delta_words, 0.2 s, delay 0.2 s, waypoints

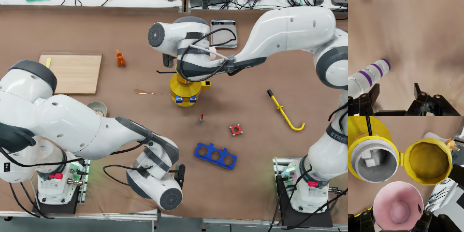R 111 860 706, 47 77 43, -9 -45 89, 70. L -102 1077 286, -24 84 49, -15 46 -87, 67. Camera 1158, -1 90 44, 100 1 0

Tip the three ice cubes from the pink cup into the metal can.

R right 55 down 25 away 8 tipnear 3 ccw 1 tipleft 18 close 40 L away 1 tipaway 0
